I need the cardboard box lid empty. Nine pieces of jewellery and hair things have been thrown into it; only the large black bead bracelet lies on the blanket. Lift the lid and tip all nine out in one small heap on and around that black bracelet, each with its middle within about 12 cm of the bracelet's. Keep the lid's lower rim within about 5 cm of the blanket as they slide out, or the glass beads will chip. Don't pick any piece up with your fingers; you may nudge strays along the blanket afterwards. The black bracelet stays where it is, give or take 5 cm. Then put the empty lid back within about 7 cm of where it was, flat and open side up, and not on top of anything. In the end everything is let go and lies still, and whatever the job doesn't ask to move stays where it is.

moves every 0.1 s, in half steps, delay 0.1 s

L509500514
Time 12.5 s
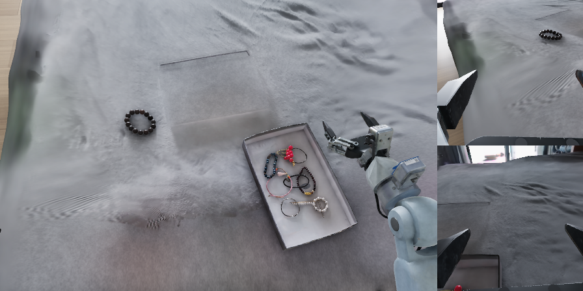C565 R582674353474527593596500527102e614685199 L385673289533527590594502465101e409666146

L519500529
L551498562500502498495
L575498588499502496495
L607494601499508496490
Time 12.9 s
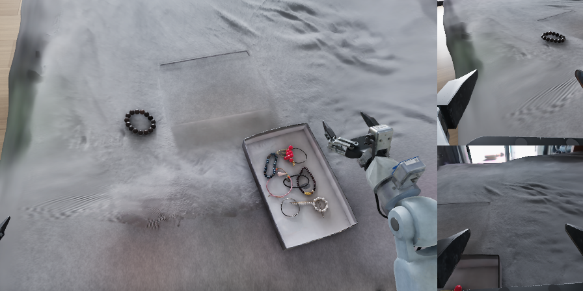C565 R582674353474527593596500527102e614685199 L392674300532528591594500467098e406669151

L619494600499508496492
L632494594502510498487
L640494585501512496491e440510571
L644496576499514496486e432498579
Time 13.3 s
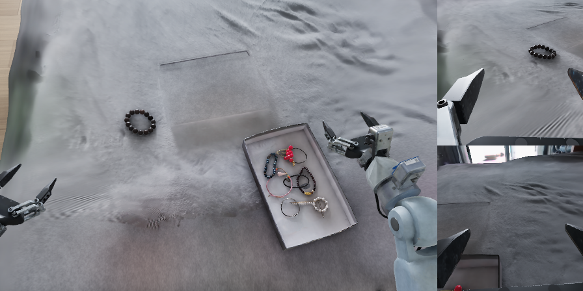C565 R582674353474527593596500527102e614685199 L415674319536527589593497463085e396673165

L648500567498516498490
L648498559497518497484
L650496557499518496489
L647498551498518498484e438482625
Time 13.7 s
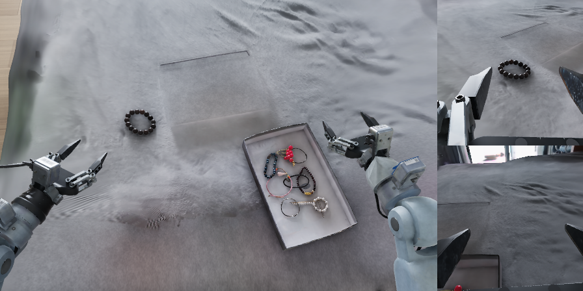C565 R582674353474527593596500527102e614685199 L442674333545528585589495454068e384674184

L647500543498520498489e442474634
L637504537496520501485
L633506536494520499489
L639502536496524499486e520528637
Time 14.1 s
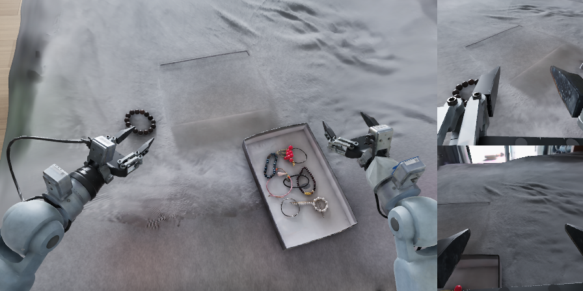C565 R582674353474527593596500527102e614685199 L470675341556531577582492443051e380675210

L641504536496526499491e531522639
L643510534493528504488
L647512533489530505492
L642512530488536509491
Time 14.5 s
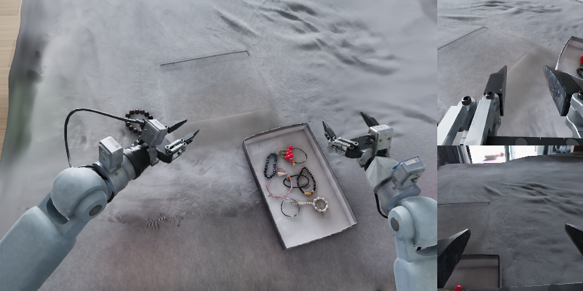C565 R582674353474527593596500527102e614685199 L500677347570536562569489429037e387678237

L636518529488540511495e529430657
L613524528488542519495
L599532523485544524500
L564530522487538525500
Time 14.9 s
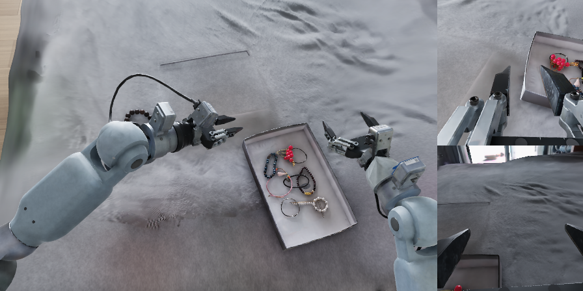C565 R582674353474527593596500527102e614685199 L526682349581548533544486411031e396666265

L538528522491530525500
L515522519496520517500
L505514515498512511500
L498508509499504506500e504462518
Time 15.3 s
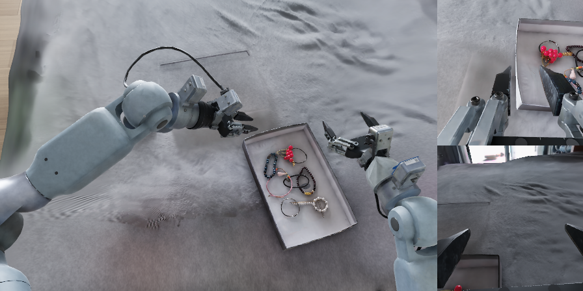C565 R582674353474527593596500527102e614685199 L531686351579559517531487406031e402651280

L501500504e498472511
L497500503
hold
hold
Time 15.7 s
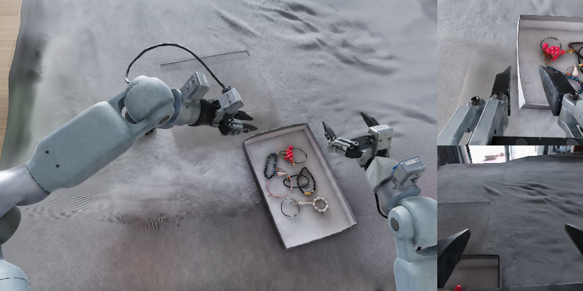C565 R582674353474527593596500527102e614685199 L532686352578560517531487406031e403648282

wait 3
L507502503
L513506503
L536522506
L554536513500500498500e536488525
L564558512e545492527
L557570518502498500500
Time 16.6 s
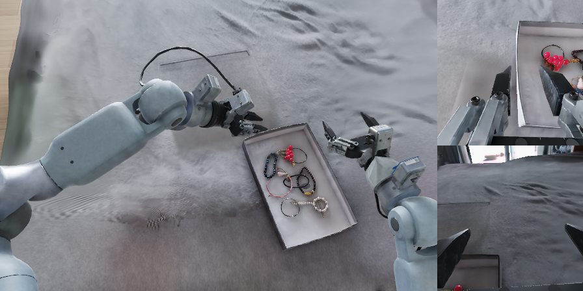C565 R582674353474527593596500527102e614685199 L541692354579559517530487405031e409649285

L548570512
L536570504
L520556506e525502511
L511546504e516494509
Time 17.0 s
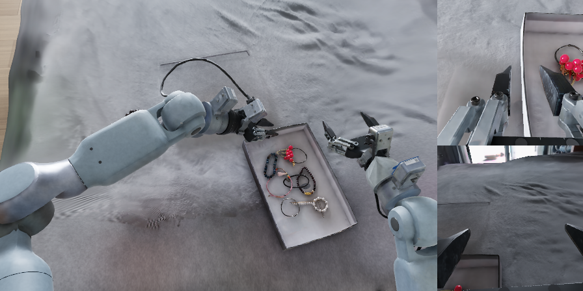C565 R582674353474527593596500527102e614685199 L550704355580558518530487406031e416651288

L501532504
L500518500
L502508500498500500470
L502506498498500500470
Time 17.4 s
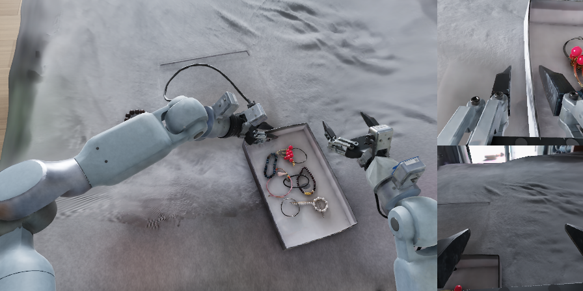C565 R582674353474527593596500527102e614685199 L550708356579558518531488406021e417651289

L502504498498500500480
L502504498
L502504498
L502504498
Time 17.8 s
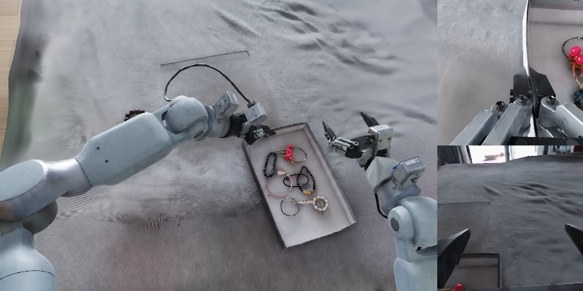C565 R582674353474527593596500527102e614685199 L550708356579558518531487406003e417650289

L502494498
L500486498
L500468498e494470508
L502454500e492462508
L501454504
